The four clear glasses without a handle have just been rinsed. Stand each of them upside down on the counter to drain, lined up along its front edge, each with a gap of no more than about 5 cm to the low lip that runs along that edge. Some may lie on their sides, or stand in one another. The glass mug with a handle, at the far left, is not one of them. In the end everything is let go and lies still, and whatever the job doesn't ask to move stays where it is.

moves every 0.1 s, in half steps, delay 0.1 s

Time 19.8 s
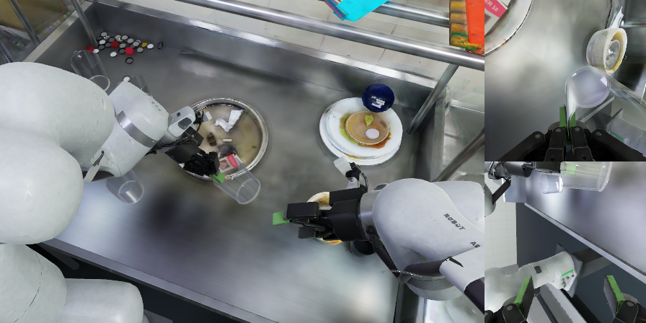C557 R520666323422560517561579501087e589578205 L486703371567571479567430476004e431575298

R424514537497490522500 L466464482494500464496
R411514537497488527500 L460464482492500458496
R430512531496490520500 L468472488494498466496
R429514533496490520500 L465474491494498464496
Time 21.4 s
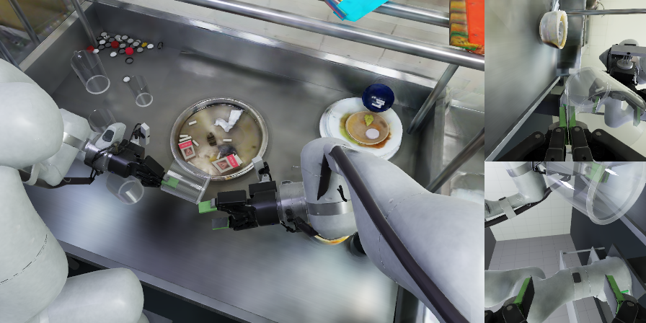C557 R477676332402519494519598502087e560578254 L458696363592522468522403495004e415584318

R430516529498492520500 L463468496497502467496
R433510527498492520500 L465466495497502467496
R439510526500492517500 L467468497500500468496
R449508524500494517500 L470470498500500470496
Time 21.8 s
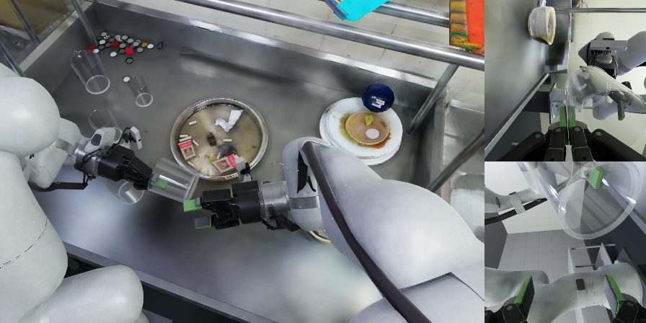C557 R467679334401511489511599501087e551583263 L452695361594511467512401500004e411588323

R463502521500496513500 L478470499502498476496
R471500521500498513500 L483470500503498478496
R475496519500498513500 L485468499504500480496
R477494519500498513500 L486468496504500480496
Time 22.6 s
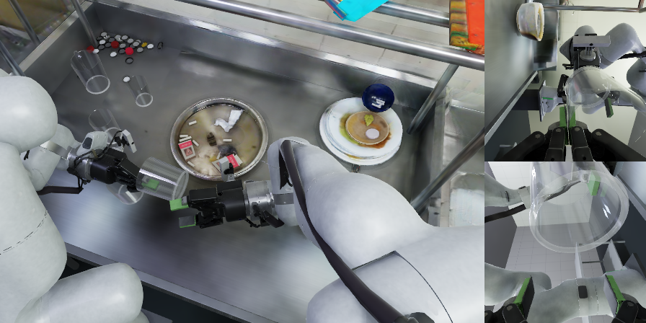C557 R459682336401503484503600500087e545589270 L447694361594501466503400504004e406592328

R487496517501500508500 L491472499506498481496
R493494515501502508500 L496472499507498483496
R495492515501502508500e508506516 L498472501507498485496
R496490514500502506500 L498470501507498485496
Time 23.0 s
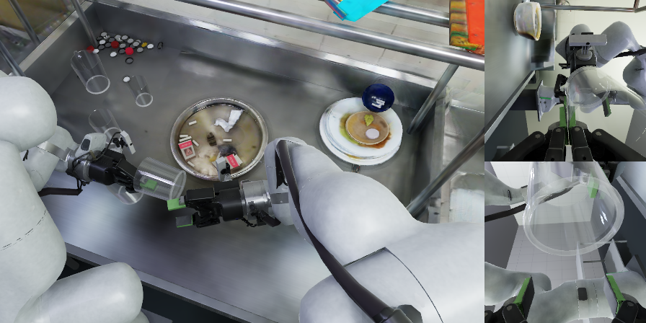C557 R458682336401502484502600500087e544590271 L446694361594499466501400505004e405594329

R496490514500502506500 L498470501506498487496
R498494513 L498476501505498490496
R496496508 L499484503504496492496
R496500501 L503490501
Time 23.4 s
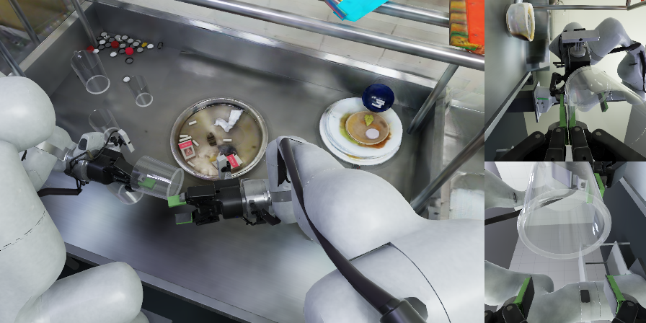C557 R458681338401500485500600500087e545591272 L445691360594495466496400503004e405594329

L505494502
L505498502
L505498502
L505500502
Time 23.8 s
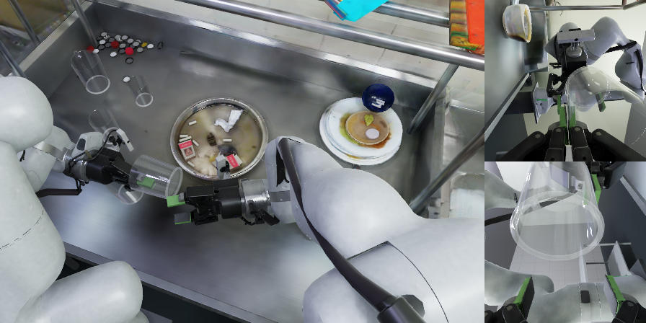C557 R457681338401499484499600500087e545591273 L445690360594494466494400502004e404594328

L503500503
hold
hold
hold
hold
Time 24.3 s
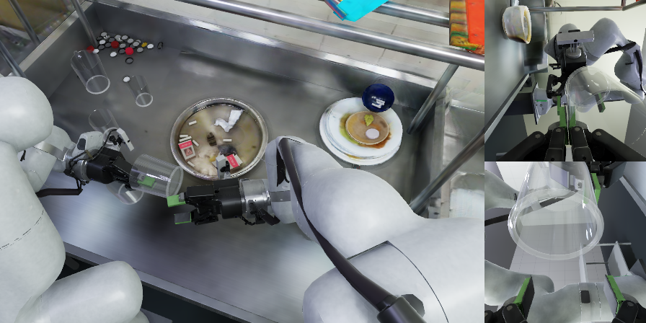C557 R457681338401499485499600500087e545591273 L445690361594494467494400502004e404594329

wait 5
R497494516
R492490532
R488490551
R485494560
R487502549
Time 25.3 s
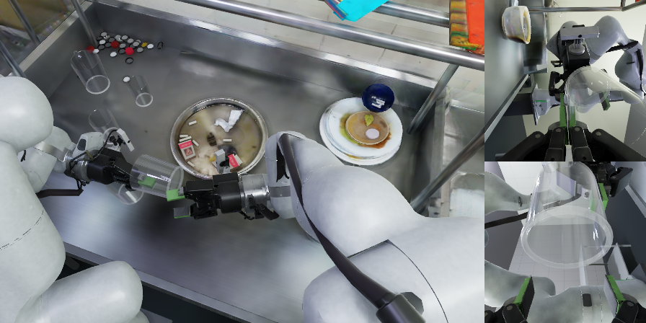C557 R457679342401499485498600502087e545592274 L446690361594493467494400502004e404594328

R489508546
R489510542
R490508539
R491506535
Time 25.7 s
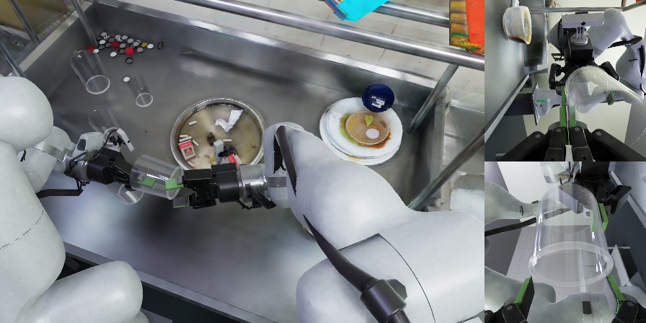C557 R455679348401499485499600502087e543594276 L446690361594494467494400502004e404594328

R492504530
R492504526
R494504525
R494504525
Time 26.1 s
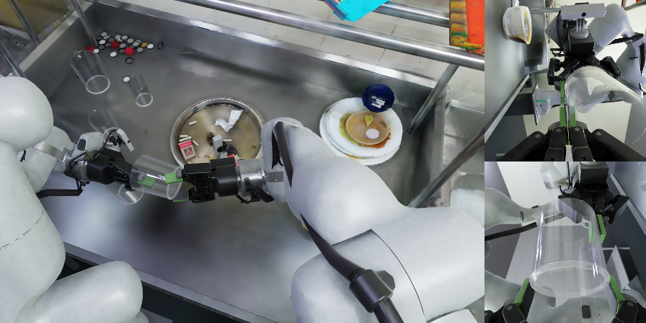C557 R455679352401499485499600502087e542596278 L445690361594494467494400502004e404594328

R494504525
R494504519
R496504514
R497502510
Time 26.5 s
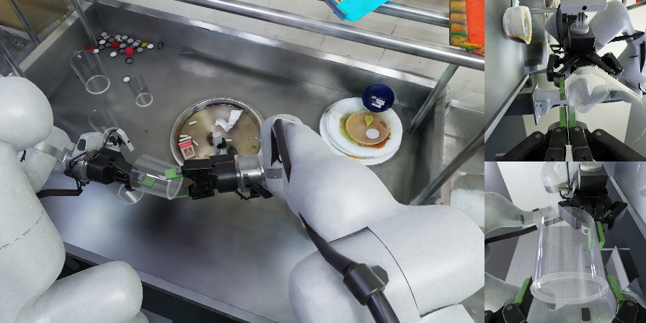C557 R454679355401499485499600502087e542598280 L445690361594494467494400502004e404594328

R496502508
R498502505
R498502505
R498502505
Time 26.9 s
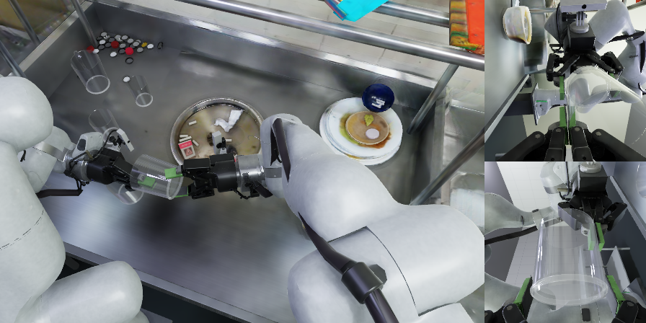C557 R454679355401499485499600501087e542598280 L445690361594494467494400502004e404594328

R498502505
hold
hold
hold
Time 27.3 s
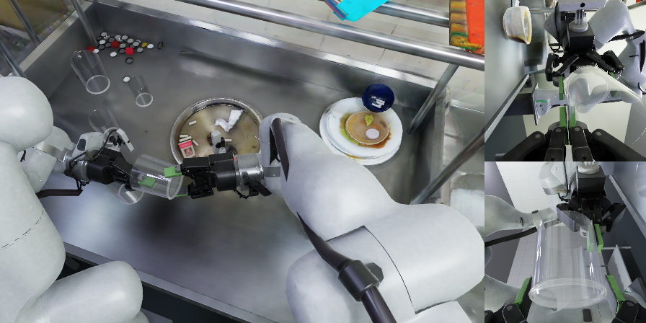C557 R454680356401499484499600500087e542599280 L445690361594494467494400502004e404594328

hold
hold
hold
R502498499500500500460
R501500497500500500460
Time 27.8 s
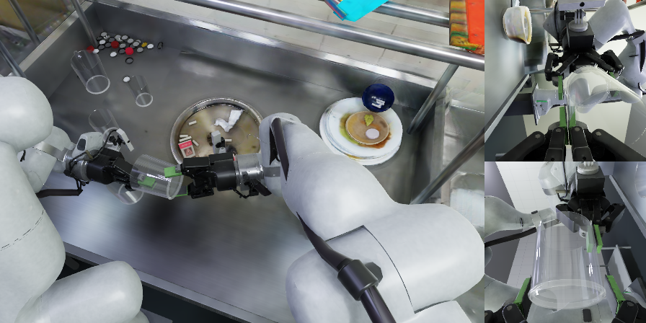C557 R454680356401499484499600500087e541599281 L446690361594494467494400502004e404594328

R501500497500500500460
R499502498502500499460
R499502498502500499460
R499502498502500499460
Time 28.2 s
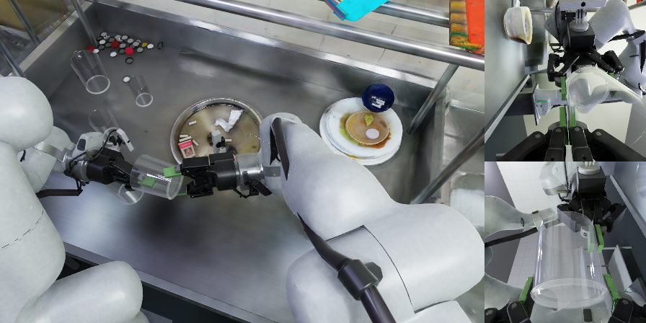C557 R454679356401499484499600500082e542599281 L445690361594494467494400502004e404594328

hold
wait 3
L502498499500502500530
L499498498500502500530
R516502492 L482498504500502500530
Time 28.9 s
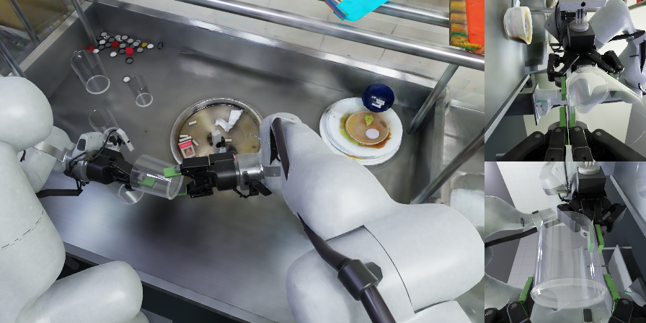C557 R454680356401499485499600500082e542599281 L446690361594494467494400502011e404594328

R531500487 L462502511500500500515
R551500476498500494490 L433506521502500506500
R566502464496500489490 L412510528503500509500
R577508448493500479490 L414516528507502519500
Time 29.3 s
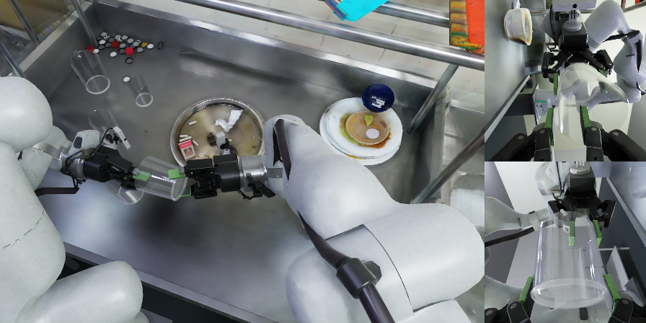C557 R457682356401500486500600500082e542599281 L443689362595495468496400501034e404593328

R589520433491500469490 L422518525509502526500
R579512434489502470490 L438522515510504528500
R573504430489502468490 L447526512512504534500
R572502428486502467490 L453528510513504538500
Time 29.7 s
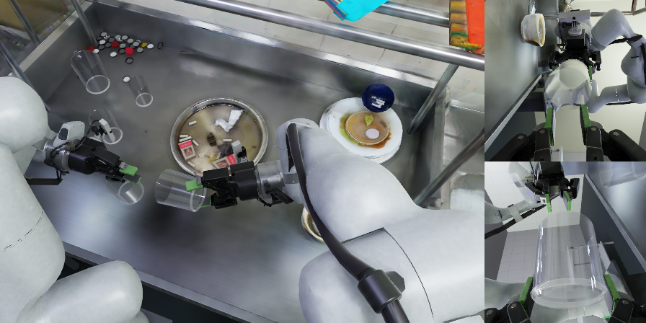C557 R468689351402514486514599498082e545594277 L434690367595506470506400497034e403592326

R569502429487502469490 L455530509513502538500
R572504428487502469490 L455530509513502538500
R576506427486504467490 L456532507514502540500
R573506430487504469490 L459534504513502538500
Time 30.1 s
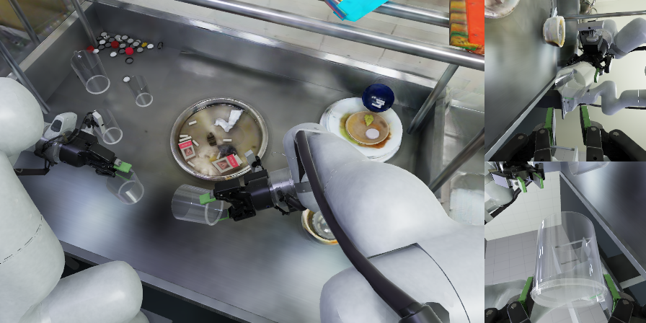C557 R479693344406530485531595493082e549587270 L429691370593523472521403491034e405588321

R573506430487504469490 L459534504514502540500
R574506428489504468490 L456532502512502540500
R571504431489502470490 L458530502511502538500
R571504431489502468490 L457530504512502540500
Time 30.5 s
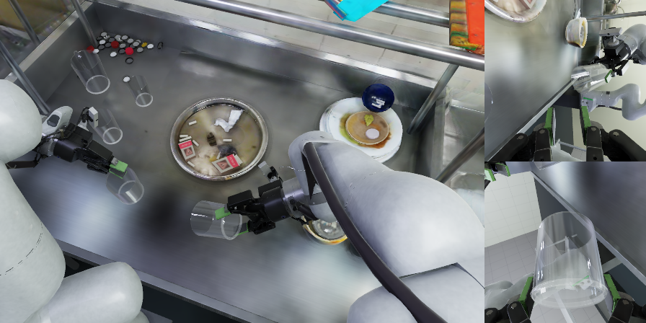C557 R490699336412545485547587488082e554582263 L424694372588540475537409485034e409584316

R573506430487504469490 L455530505512502540500
R570504433489504470490 L455530505512504540500
R569506431489504470490 L453530506514504540500
R570506429489504470490 L451530506514502540500
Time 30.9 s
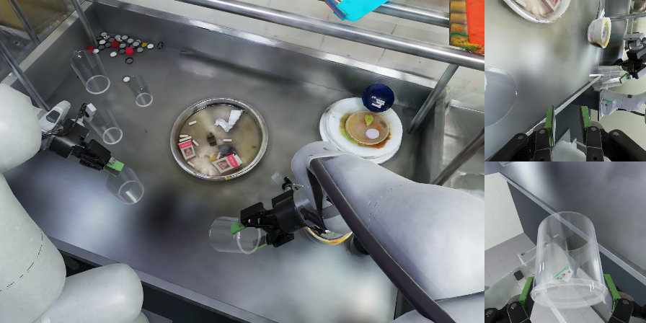C557 R501704329421559483562577483082e559579257 L420696374580556478552417479034e412581310

R567504432489504470490 L453528506513502538500
R568506434489504470490 L451526506512502540500
R570506433491504469490 L450526509512502540500
R567506436492504471490 L453524510512502540500
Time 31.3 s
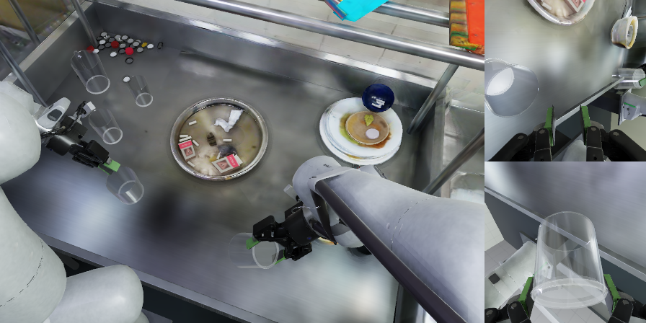C557 R512710321433571480574563478082e564576252 L415699376570570484566429475034e415578305

R569508436492504471490 L453522510512502540500
R571508435491504469490 L451522511512502540500
R567508438494506470490 L453520510514502540500
R568508440494506470490 L455522511514502540500
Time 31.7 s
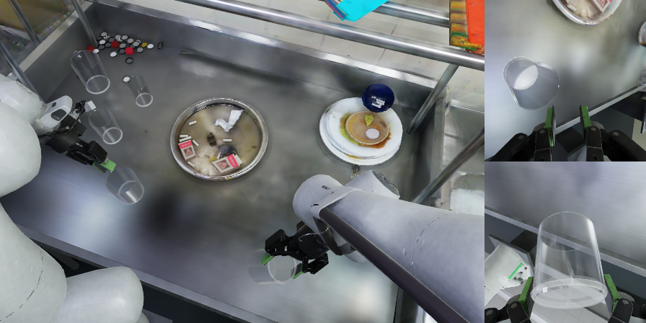C557 R523715313446581476584548475082e568575247 L410701379557582489577443472034e417576300

R572510439494506470490 L457524511514504540500
R569508442495506472490 L462522511512504540500
R569510442494506470490 L463524511512504540500
R569512442496504470490e525492451 L466526512514504540500
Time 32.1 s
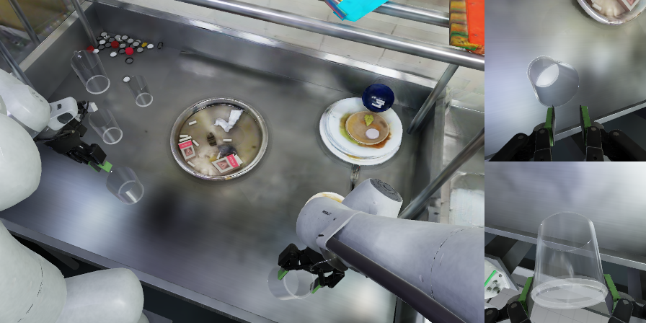C557 R534720306460588472590532471082e571574244 L406704380542590495586458470034e419575295

R564512446496504470490 L470524511513504538500
R566516447497504467490 L474528509514504540500
R565518450497504467490 L476528510514502540500
R557514457498504471490 L481524511513504536500
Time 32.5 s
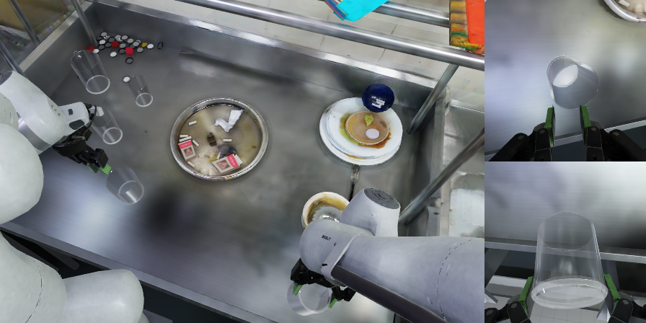C557 R544724298475592468594514469082e572574242 L403709382526597501592476469034e421574292

R541518467499504479490 L486518509510504528500
R530520477502502487490 L488512508508506523500
R524524483503500490490 L486508509507506519500
R523524488501500491490 L487506511506506517500
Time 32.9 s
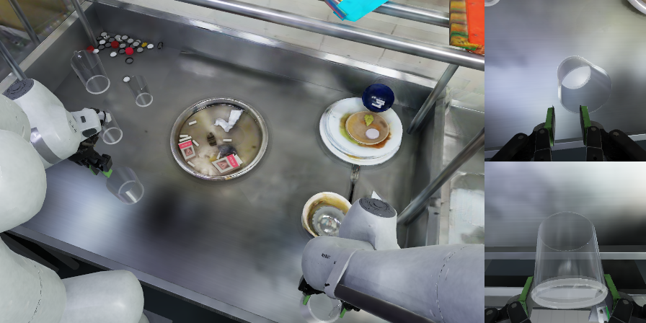C557 R550728294483593467594505467082e571574243 L402712382514599505594488469034e423574291

R518526492501500491490 L489502510505506513500
R515524495500500494490 L489500510504506511500
R512522498 L489496512503506509500
R506522498 L489496512503506508500
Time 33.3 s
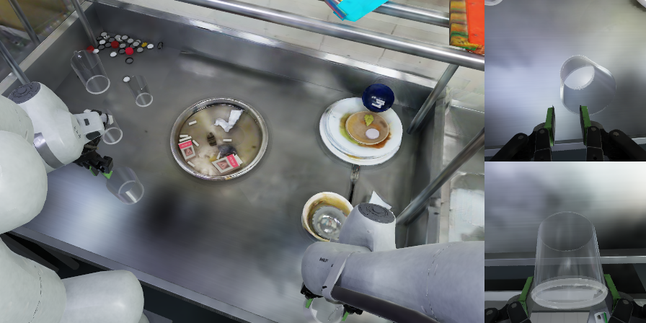C557 R552732293486593467594503467082e570574245 L402713382511599507595491469034e423574291

R503520501 L491496512503506508500
R499518503 L493496509502504506500
R497512503 L494498506
R495506504 L495498504
